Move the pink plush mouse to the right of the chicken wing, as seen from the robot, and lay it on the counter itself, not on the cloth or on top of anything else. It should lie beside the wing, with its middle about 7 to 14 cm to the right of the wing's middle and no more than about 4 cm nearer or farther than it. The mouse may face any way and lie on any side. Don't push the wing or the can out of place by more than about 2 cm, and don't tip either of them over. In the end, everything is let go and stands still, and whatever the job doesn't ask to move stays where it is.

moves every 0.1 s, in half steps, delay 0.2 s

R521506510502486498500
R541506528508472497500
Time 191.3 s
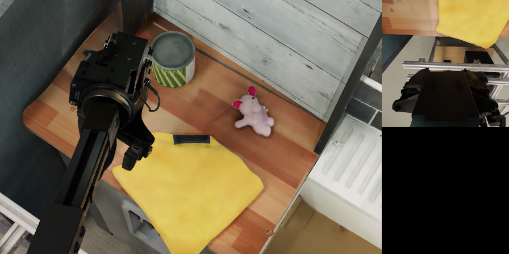C566 R480669321482596480417496555048

R575516544510462495500
R596522554511456493500
R609528559513454493500
R613528560514450495500
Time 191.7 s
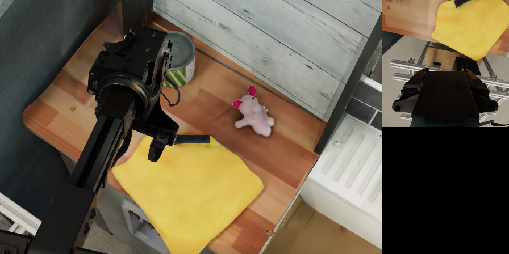C566 R490672326489597479405496530048

R615528560514448495500
R615530560516446496500
R609532557516446498500
R606536555516448498500
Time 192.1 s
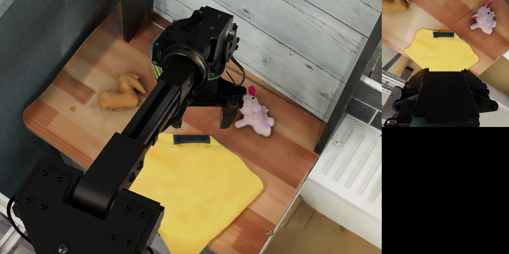C566 R510677336497599485401495489048

R585548543514452499500
R564560533512456499500
R534560521510462501500
R516554514510468501500
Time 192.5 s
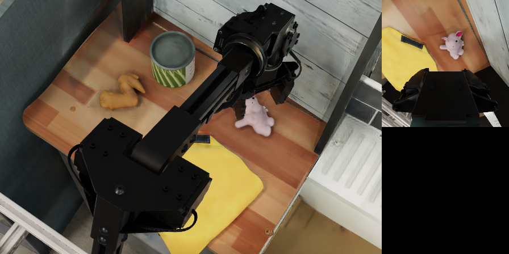C566 R526686343500600493412497453048

R505530512508482501500
R503510508504496500500
R503500510
R503498512506498497500
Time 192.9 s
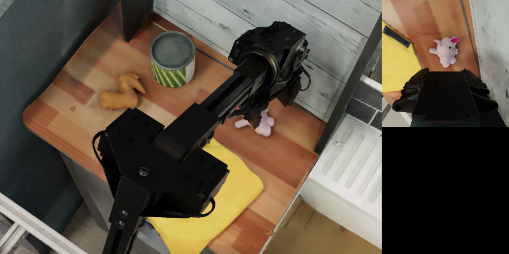C566 R528692344500600496419498441048

R503498512
R503498512
R501498508
R501498506
R500500504
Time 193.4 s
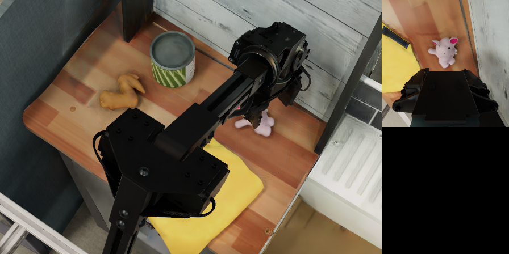C566 R529692345501600497419499441048

hold
R496524504
R491548507
R488560503
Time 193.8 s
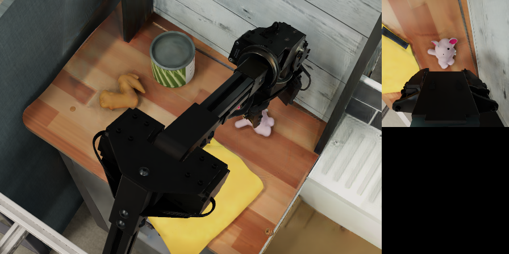C566 R529693346502600499419501441048

R488564499
R494550499
R494538497
R494520499498502502494
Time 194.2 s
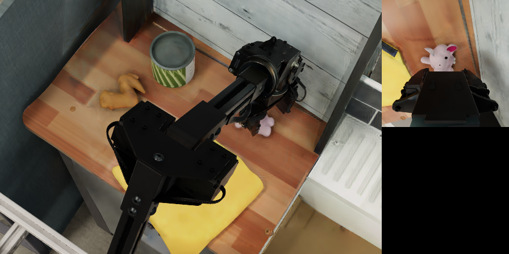C566 R529704346502600499420501441048

R494510499498502502494
R496502500500500500488
R498500500500500500488
R496502500498500500488
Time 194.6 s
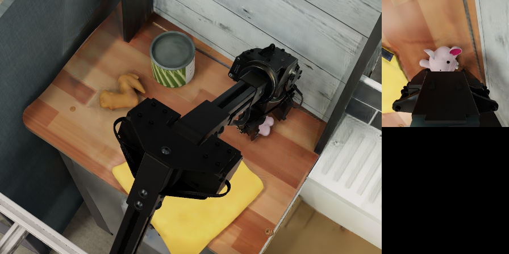C566 R529706346501600499419501441040

R496502500498502500488
R498500500500500500488
R498500500500500500488
R498500500500500500488
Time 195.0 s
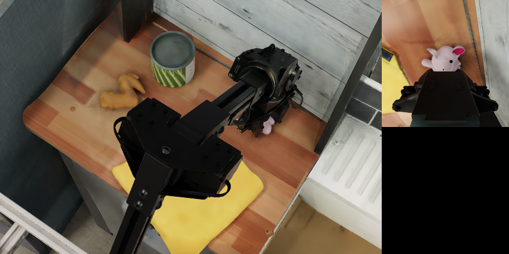C566 R529706346501600499419501441026

R498500500500500500494
R498500500500500500494
R500500500500500500494
R500500500500500500504
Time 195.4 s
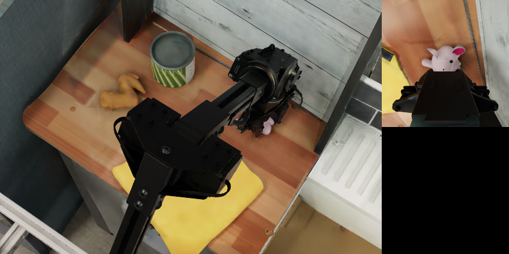C566 R528707346501600499419500441025

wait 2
R498472500500494502500
R498446500502486504500
R463432510509464509500
R430426520515446512500
R402450522516436516500
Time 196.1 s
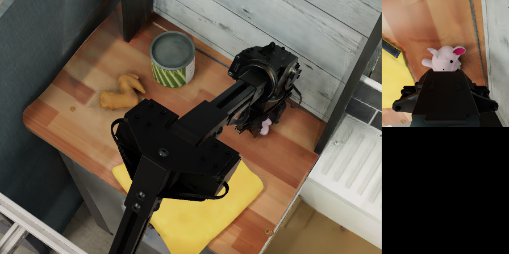C566 R526701346498600500426498433025

R390478524514434519500
R403506518508450515500
R421518516503464510500
R455528511503482506500
